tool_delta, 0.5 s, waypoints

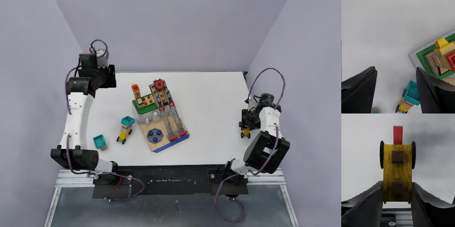R 431 848 418, 0 96 27, 100 1 -4, 31. L -289 621 552, 1 60 80, 100 0 -1, 56. Camera 950, 1 86 51, 100 -1 0

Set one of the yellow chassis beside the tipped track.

R547438474501518495486 L500500500500500501499
